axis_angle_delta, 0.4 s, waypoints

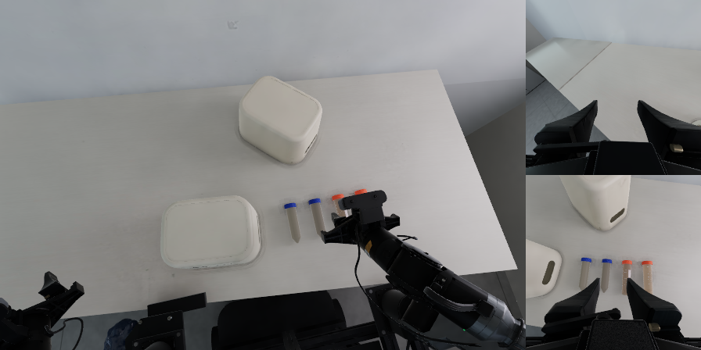R 233 -198 162, 53 3 -85, 3 -100 -1, 46. L 197 436 251, 66 51 -55, 48 -85 -22, 70. Camera 181 9 733, 31 -6 -95, -19 -98 0

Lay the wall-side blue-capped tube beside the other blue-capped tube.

right position: -0.4 -0.4 -0.7; rotation: -0.77 0.48 0.42 1.9; gripper: 4.6
left position: 0.0 0.0 0.0; rotation: -0.72 0.53 0.46 0.1; gripper: 7.0
